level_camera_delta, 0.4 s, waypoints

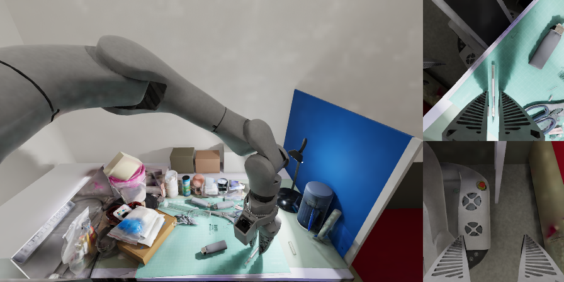R 324 761 137, 0 94 34, 100 0 -1, 119. L 137 552 337, 6 100 6, -69 0 72, 21. Base. Camera 574, -1 45 89, 100 2 0

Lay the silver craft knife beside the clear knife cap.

R499500499500500501500 L502504500500499500492 B500500500
